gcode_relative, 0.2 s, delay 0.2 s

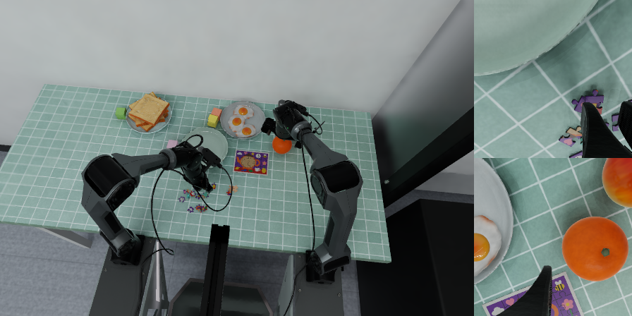R 404 -168 101, 23 -10 -97, -40 -92 0, 99. L 225 119 29, 0 1 -100, -60 -80 0, 22. Camera -153 -37 979, 46 3 -89, 9 -100 2

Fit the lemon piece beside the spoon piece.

T1 G91 G1 X0.0 Y0.0 Z0.0 A0.0 B0.0 C0.0 S99.8
T2 G91 G1 X-0.1 Y2.5 Z-4.9 A0.0 B0.0 C1.3 S21.2
